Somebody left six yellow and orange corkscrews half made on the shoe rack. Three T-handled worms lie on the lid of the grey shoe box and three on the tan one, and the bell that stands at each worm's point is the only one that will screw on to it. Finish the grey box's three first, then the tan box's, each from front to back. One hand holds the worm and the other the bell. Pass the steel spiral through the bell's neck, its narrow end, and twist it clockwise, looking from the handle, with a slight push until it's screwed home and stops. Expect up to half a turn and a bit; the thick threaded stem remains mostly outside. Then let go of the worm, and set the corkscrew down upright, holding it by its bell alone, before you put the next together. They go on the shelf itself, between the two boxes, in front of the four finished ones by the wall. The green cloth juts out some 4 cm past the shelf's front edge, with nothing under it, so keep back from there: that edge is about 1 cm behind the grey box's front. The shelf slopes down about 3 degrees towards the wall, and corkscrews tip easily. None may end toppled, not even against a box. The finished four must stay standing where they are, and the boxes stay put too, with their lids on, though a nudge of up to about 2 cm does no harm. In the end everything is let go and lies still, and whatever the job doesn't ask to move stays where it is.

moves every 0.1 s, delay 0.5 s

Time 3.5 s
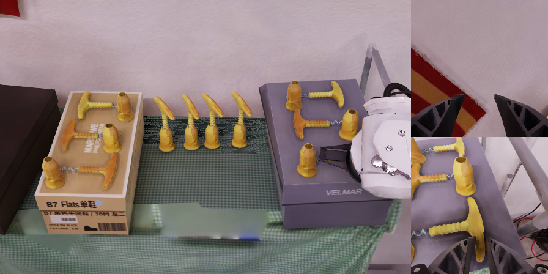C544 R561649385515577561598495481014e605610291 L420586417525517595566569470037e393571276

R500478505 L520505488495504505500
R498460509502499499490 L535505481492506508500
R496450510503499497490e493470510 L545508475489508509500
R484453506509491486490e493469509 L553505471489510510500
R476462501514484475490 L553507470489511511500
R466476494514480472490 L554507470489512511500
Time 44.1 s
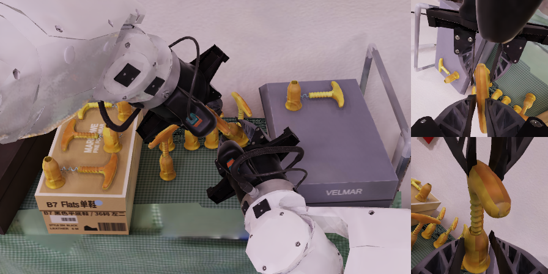C544 R508631390475511596576441527029e595600302 L501618382542579544427559465013e450538283

L499500500500500500524
L499500500500500500518
hold
hold
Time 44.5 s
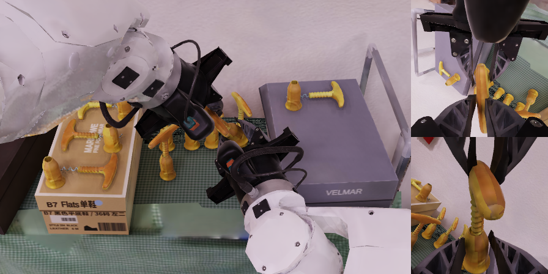C544 R508631390475511596576441527029e595599302 L501618382542579545426558467013e451538283

hold
hold
R502506504499501501490 L496494497
R502512508498502503490 L494489494
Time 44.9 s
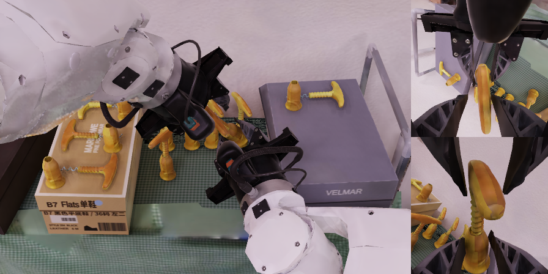C544 R508631390474511596576441527029e595600302 L501618382542579545426558467035e451538282

R497526516491507510490 L490479489
R491535523486512517490 L487473485
R485541529483514522490 L486469485
R484546532481516525490 L486470485
R486545531483516523490 L489476488
R487544528485514520490 L492481492
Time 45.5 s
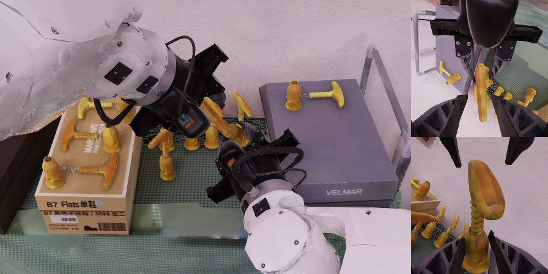C544 R509635392477513596580446527028e592602304 L499615380542579544426558467036e449537280

R491542524490509512490 L496490495
R495539520495505506490 L499496499
R498533513497502503490
R500527508
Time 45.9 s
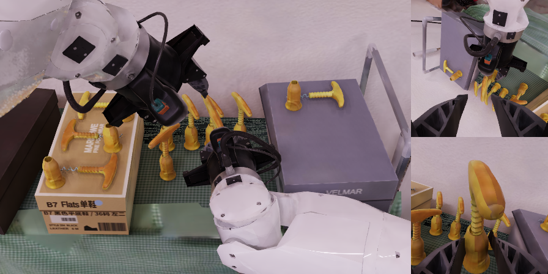C544 R504652404490532594597481516028e579612310 L494604374542579544426558467036e445534272

R501518504
R500513500
R499507499
R499506499
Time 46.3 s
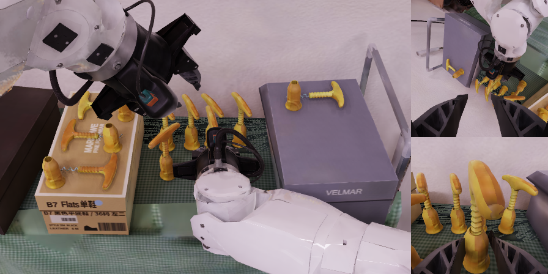C544 R500668414494542591600499506028e567621312 L492601372542579545426558467036e444533268

R500504500
R500502500
hold
hold
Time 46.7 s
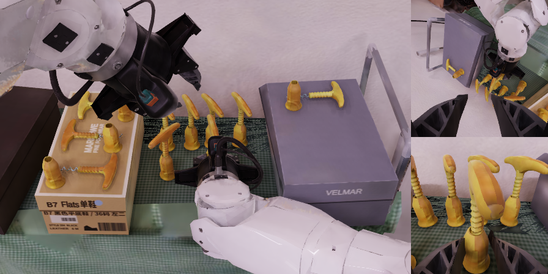C544 R501674415495543590600500506028e565624312 L492601372542579545426558467036e444533268

hold
hold
hold
hold
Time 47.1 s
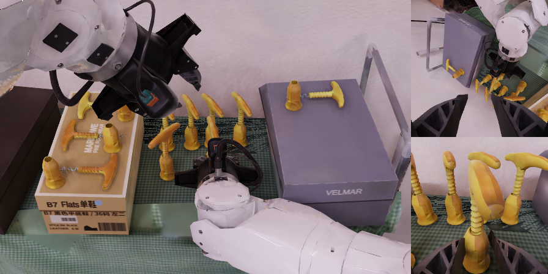C544 R501675415495543590600500506028e564624312 L492601372542579545426558467036e444533268

hold
hold
hold
R500501499500500500514
R500501499500500500512
R500501499500500500509
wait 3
R501495493
R501491485
R501485474
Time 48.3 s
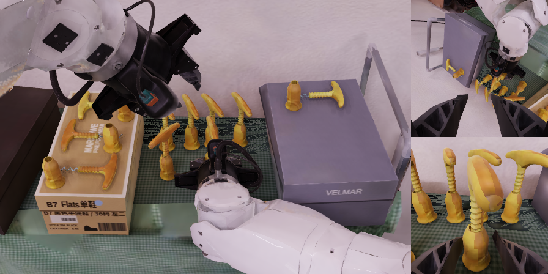C544 R501676415495543590600500506039e565624312 L492601372542579545426558467036e444533269

R502481466
R504469468497501501500
R506459472494502502500
R511444488492504503500
R517441498488506503500
R534449515490509502500
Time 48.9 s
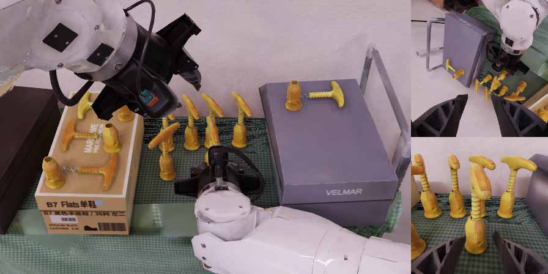C544 R501671405495543590600499506039e571622311 L492601372542579545426558467036e444533269

R547465525491511501500
R558483531491512499500
R558488532492511499500
R559495532492511499500
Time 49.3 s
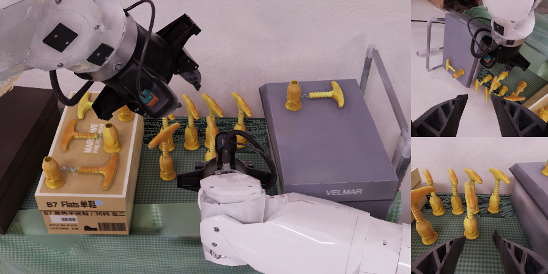C544 R505656397499555584600501500039e577616310 L492601372542579545426558467036e444533269

R559496532493511499500
R556498531493511499500
R553498530493510499500
R542498523494508499500
